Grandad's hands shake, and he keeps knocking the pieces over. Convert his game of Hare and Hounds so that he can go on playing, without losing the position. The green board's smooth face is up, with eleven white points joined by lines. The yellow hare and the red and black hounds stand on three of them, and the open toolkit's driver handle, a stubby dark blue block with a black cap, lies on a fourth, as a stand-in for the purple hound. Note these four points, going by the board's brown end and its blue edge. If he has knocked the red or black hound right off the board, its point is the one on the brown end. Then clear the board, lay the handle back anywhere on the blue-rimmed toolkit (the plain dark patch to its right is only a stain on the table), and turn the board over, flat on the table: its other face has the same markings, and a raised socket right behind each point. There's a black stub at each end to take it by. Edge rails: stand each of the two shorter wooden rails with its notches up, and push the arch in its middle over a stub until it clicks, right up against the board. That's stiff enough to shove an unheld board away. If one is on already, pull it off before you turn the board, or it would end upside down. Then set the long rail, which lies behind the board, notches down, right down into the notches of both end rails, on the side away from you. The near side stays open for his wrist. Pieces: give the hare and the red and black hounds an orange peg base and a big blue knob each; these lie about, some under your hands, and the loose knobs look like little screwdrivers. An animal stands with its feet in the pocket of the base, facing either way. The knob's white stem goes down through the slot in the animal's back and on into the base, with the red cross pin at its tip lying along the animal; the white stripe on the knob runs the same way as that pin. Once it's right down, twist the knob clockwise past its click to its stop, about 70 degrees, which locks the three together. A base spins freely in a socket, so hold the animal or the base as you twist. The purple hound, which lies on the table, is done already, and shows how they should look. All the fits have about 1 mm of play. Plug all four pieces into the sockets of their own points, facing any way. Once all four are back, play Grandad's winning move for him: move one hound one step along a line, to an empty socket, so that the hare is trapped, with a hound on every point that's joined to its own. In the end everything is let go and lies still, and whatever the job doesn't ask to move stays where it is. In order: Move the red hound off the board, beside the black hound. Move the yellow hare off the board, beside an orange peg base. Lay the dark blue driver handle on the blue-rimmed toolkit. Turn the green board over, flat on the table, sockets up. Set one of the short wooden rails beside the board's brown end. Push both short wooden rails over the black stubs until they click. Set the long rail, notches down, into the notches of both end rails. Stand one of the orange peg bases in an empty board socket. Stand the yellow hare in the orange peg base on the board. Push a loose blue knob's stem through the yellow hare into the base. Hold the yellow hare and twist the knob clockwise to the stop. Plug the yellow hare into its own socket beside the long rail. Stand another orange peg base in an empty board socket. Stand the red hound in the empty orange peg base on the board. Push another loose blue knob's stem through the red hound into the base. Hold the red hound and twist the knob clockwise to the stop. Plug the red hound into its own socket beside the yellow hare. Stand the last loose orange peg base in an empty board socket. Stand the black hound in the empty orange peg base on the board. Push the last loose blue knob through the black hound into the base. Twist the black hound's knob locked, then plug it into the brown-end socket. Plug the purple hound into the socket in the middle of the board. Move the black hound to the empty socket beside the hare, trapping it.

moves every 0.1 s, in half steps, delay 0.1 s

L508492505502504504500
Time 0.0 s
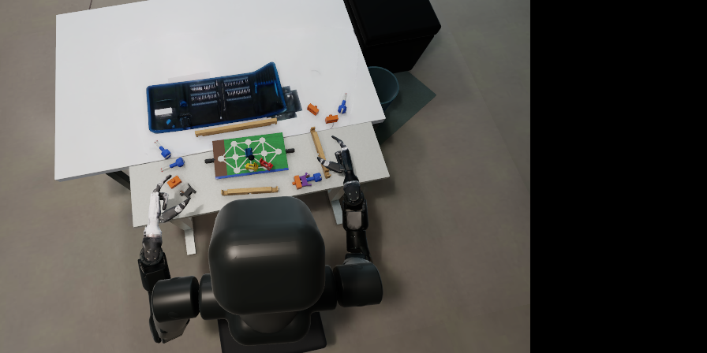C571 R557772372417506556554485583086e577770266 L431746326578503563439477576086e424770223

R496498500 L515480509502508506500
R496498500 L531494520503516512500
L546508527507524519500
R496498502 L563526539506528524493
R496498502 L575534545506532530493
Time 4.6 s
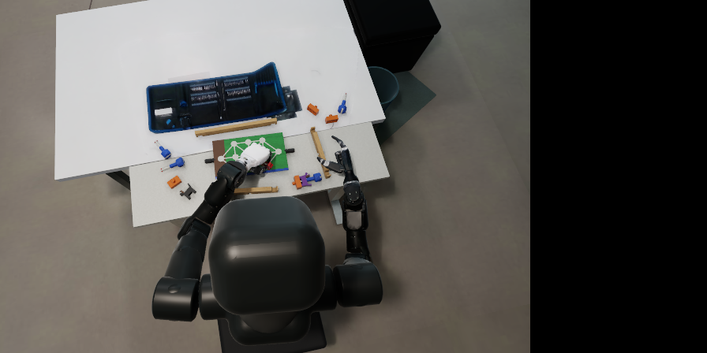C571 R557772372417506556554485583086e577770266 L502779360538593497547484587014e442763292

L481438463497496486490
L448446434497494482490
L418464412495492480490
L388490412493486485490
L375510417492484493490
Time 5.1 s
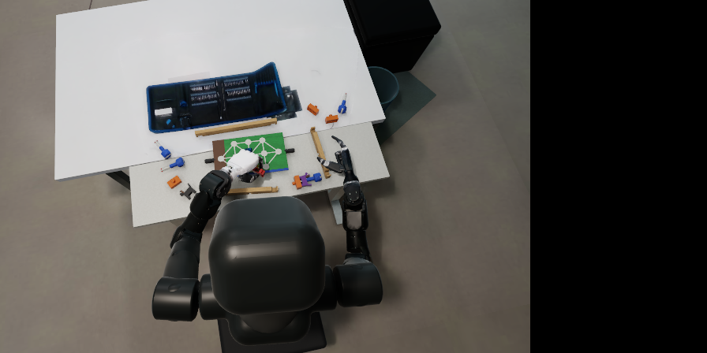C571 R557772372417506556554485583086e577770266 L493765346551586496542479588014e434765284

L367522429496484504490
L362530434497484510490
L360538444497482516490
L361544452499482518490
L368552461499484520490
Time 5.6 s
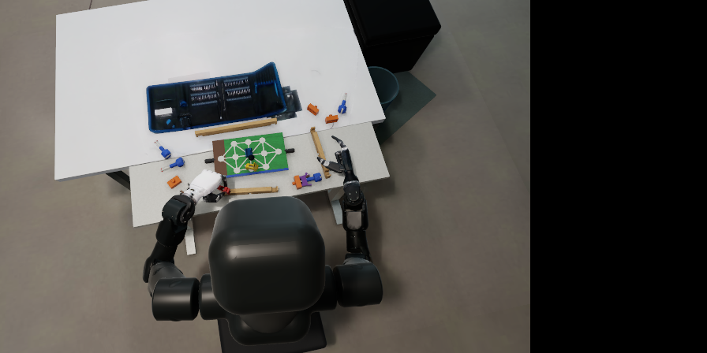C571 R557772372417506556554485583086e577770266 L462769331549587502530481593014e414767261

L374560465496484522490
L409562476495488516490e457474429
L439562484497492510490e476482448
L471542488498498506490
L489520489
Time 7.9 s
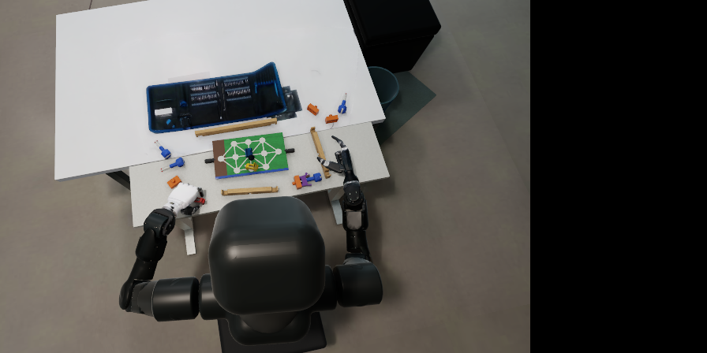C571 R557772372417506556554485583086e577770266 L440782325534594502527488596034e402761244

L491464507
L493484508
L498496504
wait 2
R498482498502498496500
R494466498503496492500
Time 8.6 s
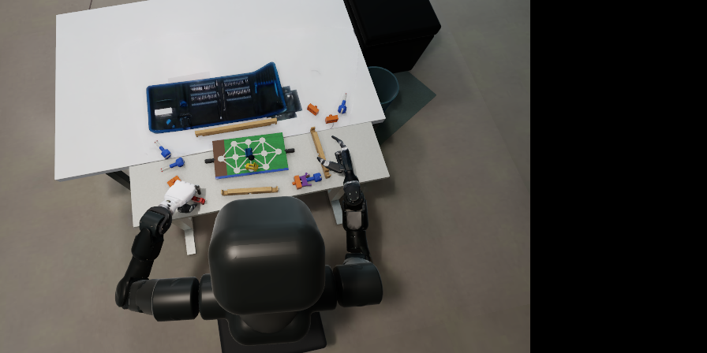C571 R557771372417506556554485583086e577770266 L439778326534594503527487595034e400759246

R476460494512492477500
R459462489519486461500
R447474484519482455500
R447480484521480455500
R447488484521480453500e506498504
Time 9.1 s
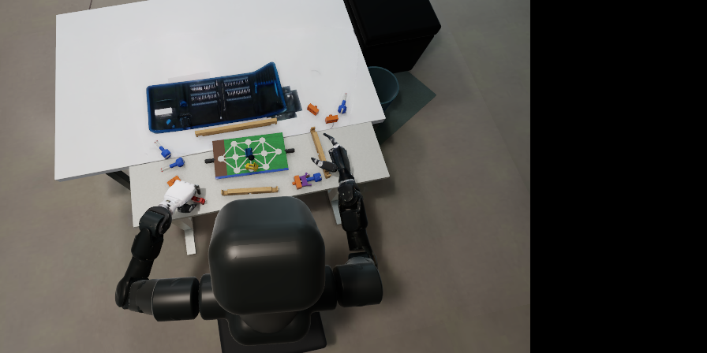C571 R546764369416526547535460585086e581768267 L439777326534594503527487595034e400759246

R447492482521482453500e500500506
R443494482519480457491
R439498482519478457491
R445498484519480453490
R447498484519480453494e495498516
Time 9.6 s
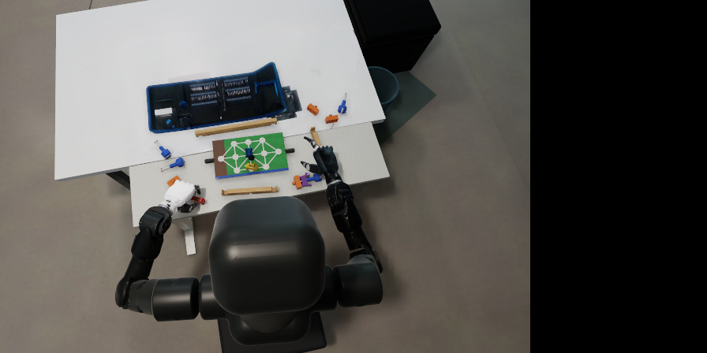C571 R535764366424550542504439579078e583767270 L439777326534594503527487595034e400759246

R445498484521480455492e487502515
R443498484521482457494
R437500482519480457491
R439498484519478455493
R439500484519478455495
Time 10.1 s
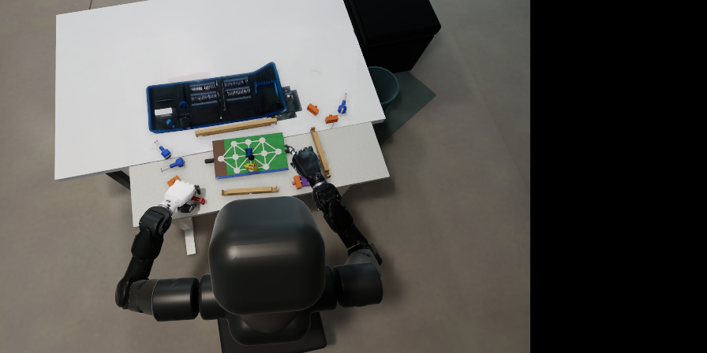C571 R522765362443571542464433565062e582767275 L439777326534594503527487595035e400759246

R439498484521478455500e482496533
R439500484521478455500e478496535
R437502484519480457500
R437504486519480455500
R439504488519480455500
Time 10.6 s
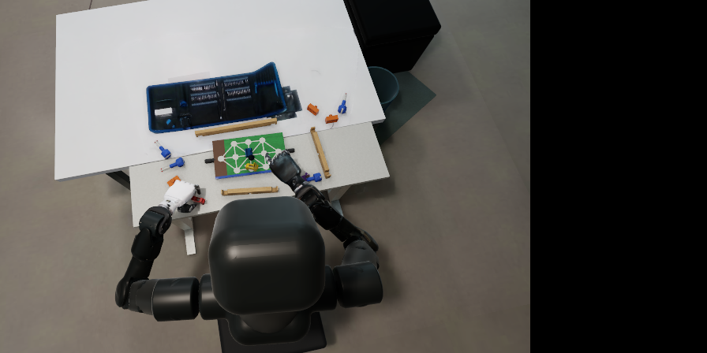C571 R508767358469582548428447545059e579765283 L439777326534594503527487595035e400759246

R441504488521480455500
R439504488521480455500
R439512488519480455500
R439514490521480455500
R450526499517482463500
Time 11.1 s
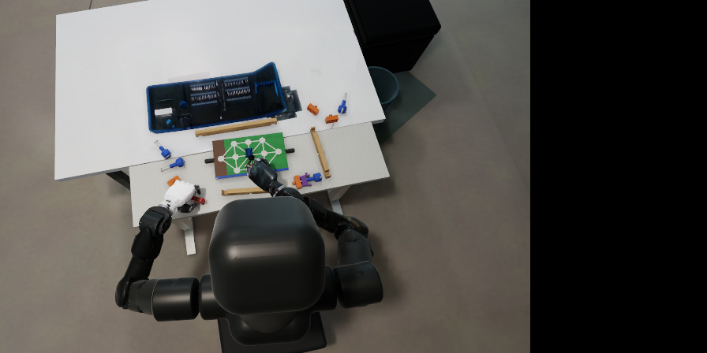C571 R493770354497580561405479522059e571762294 L439777326534594503527487595035e400759246

R460536505512486473500
R479524507507494486500
R488508501e497490516
R496500500e503492512
hold
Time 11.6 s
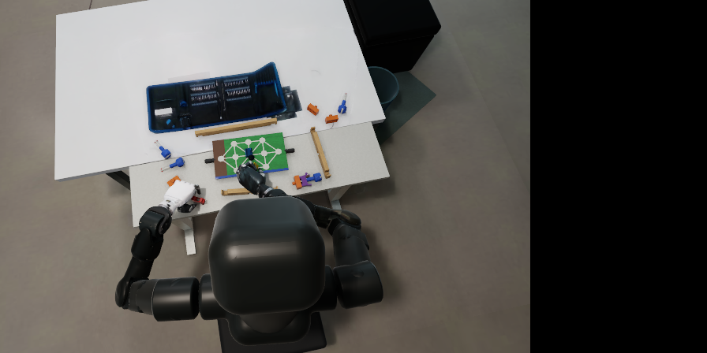C571 R487775354501576565402489515059e567760299 L439777326534594503527487595035e400759246

R504500504
R504500504
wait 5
R506520506
R511542513498502498500
R511542511
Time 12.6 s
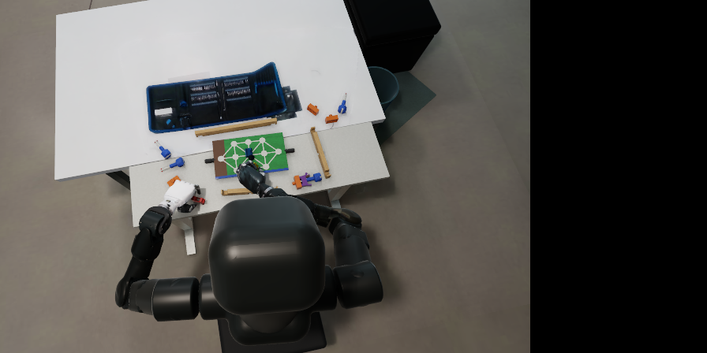C571 R488776356502576565402489516059e567760299 L439777326534594503527487595035e400759246

R504528502
R496512500500498500494
R494504500502498500494
R494500500502498500460
R494500498500498500460
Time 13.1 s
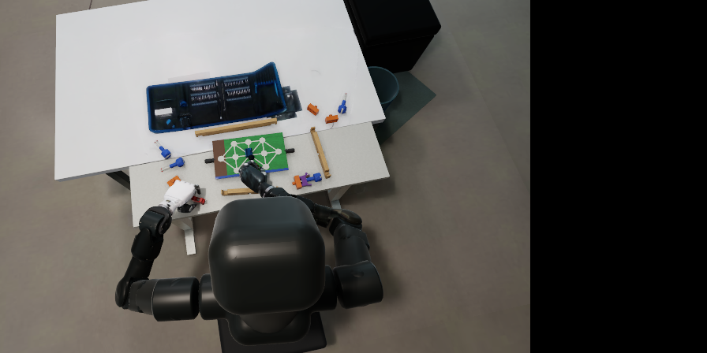C571 R489781358504576564402491517041e567760299 L439777326534594503527487595035e400759246

R494500498500500500463
R494500498500500500463
R494500496500498500463
R496502496
hold
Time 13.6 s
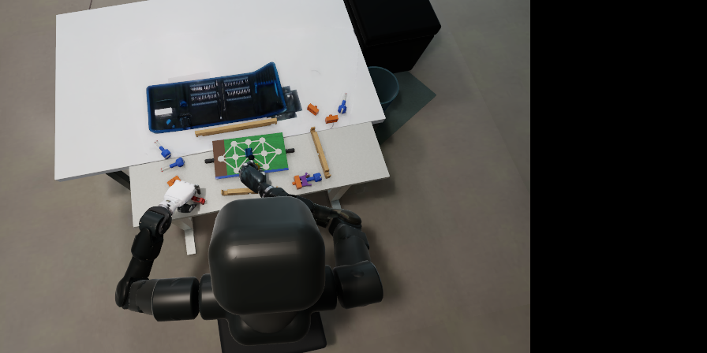C571 R489781358504576564402491517041e567760299 L439777326534594503527487595035e400759246

hold
R506484502502500500490
R512470505504500498490
R531466510512500497490
R553470518521500493490
R584474530527498490490
R606476537529498490490
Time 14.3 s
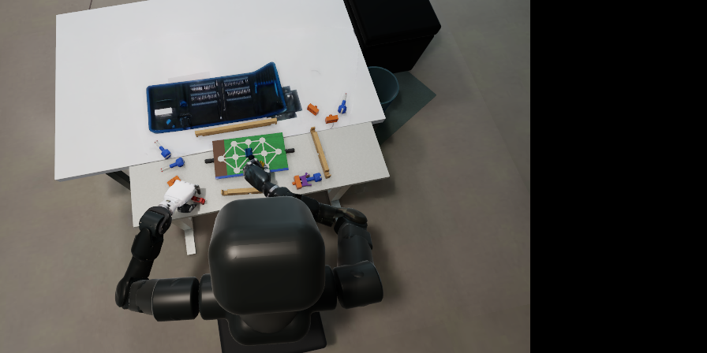C571 R494775360505569572401492514041e573758299 L439777326534594503527487595035e400759246

R627484547525500488490
R637490550519500487490
R639488552513498489490
R640486556509498491490
R640488556502496494490
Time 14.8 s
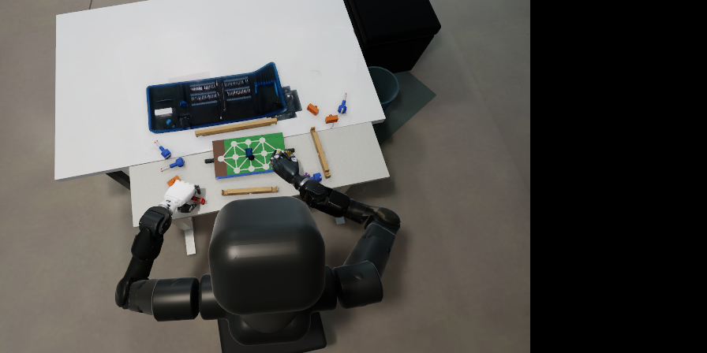C571 R523770371504555583400496507041e597746298 L439777326534594503527487595035e400759246

R640490556496496496490
R642494556490494495490
R640492558486492497490
R640500560480492499490
R636506560476492502490
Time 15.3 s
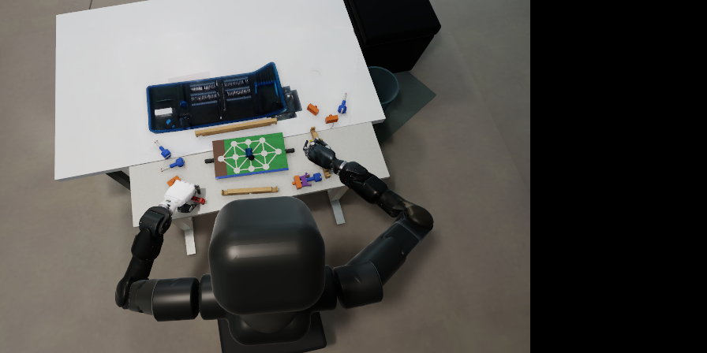C571 R550772381495564577400496497041e611733297 L439777326534594503527487595035e400759246

R617522554476494504490
R595532551478494504490
R550544534486496503490
R514548523
R491532507
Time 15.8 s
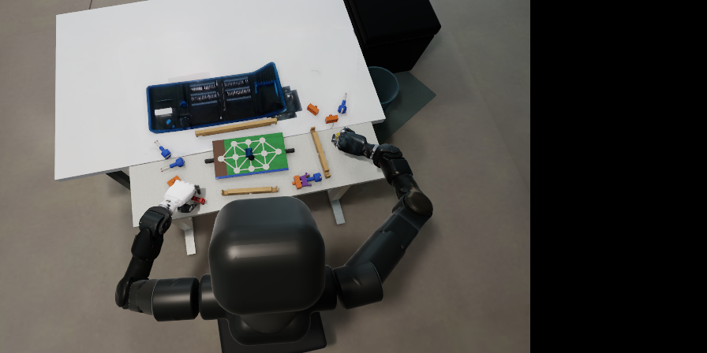C571 R574781391489577563401492493041e608728305 L439777326534594503527487595035e400759246

R490512503
R494498504
R500494504
R500494502
R500494502
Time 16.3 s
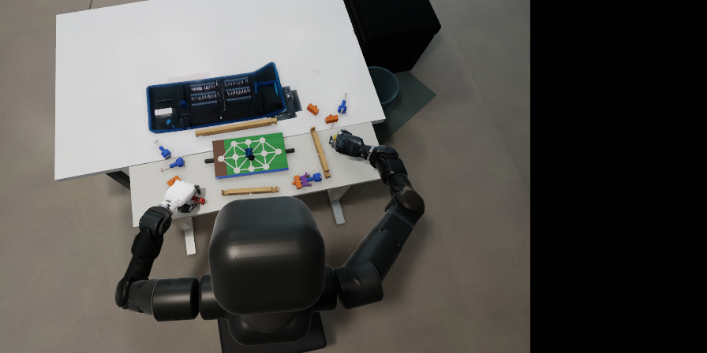C571 R572784390488577562401491492041e604730307 L439777326534594503527487595035e400759246

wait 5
R497506508502504500490
R495514514502506500490
R495514510
R494508504
R496502502500500500525
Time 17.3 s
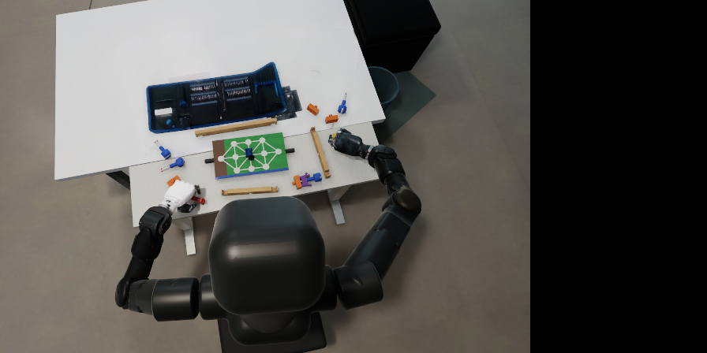C571 R572785392490576564401491494041e603731308 L439777326534594503527487595035e400759246

R500502500500500500525
R498504500500500500517
R500504500500500500506
hold
hold
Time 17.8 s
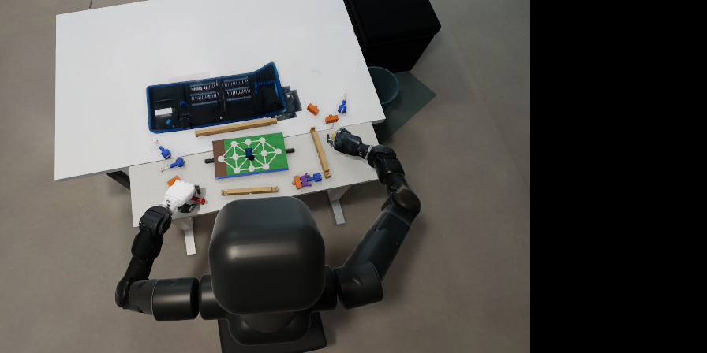C571 R572785393490576564401491495056e602731308 L439777326534594503527487595035e400759246

hold
R502494494
R507488490498500500500
R509472485
R515460481
R513472485
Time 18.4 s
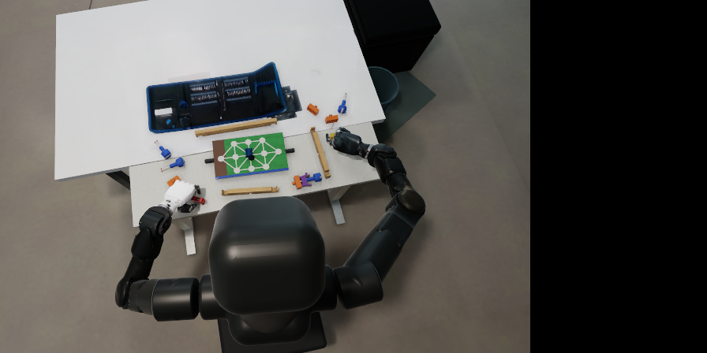C571 R570780391488576564401491493056e605730307 L439777326534594503527487595035e400759246

R515492493
R510504497
R504504496
R504504496
R504506496
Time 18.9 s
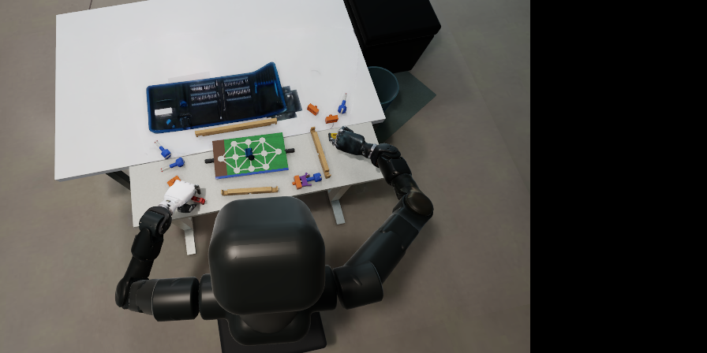C571 R572777390489575565401491493056e609727305 L439777326534594503527487595035e400759246

R502504496
hold
hold
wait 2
L500484502502500500500
L502466506504502502500
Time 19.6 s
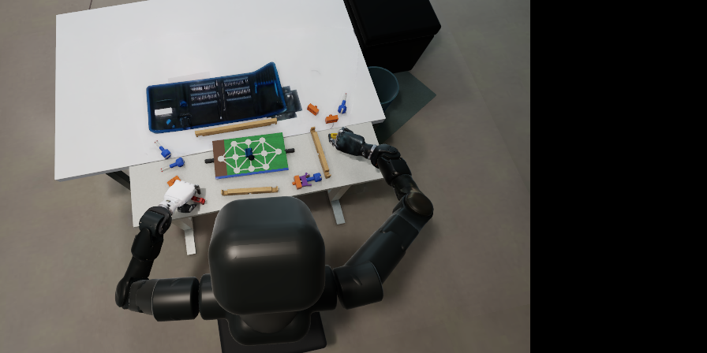C571 R572778390489576564401491494056e609728304 L439777326534594503527487596035e400759248

L520458523517514515500
L537458539528524528500
L557470546532530532505
L563476548534532532505e508494565
L569486547532534532507e512496561
